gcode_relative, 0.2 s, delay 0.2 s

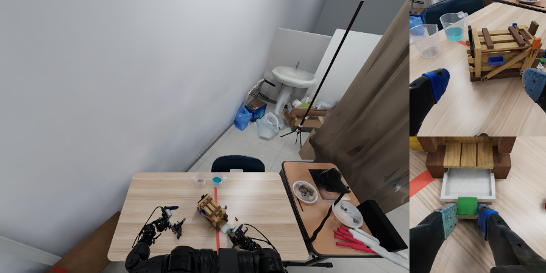R 240 -79 16, 59 61 -52, 72 -69 0, 20. L 282 219 186, 59 -78 -21, -80 -60 0, 76. Camera -109 75 1221, 70 2 -71, 3 -100 1

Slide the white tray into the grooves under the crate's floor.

T1 G91 G1 X4.6 Y4.1 Z-0.1 A0.0 B0.0 C0.0 S0.0
T2 G91 G1 X0.0 Y0.0 Z0.0 A0.0 B0.0 C0.0 S77.0
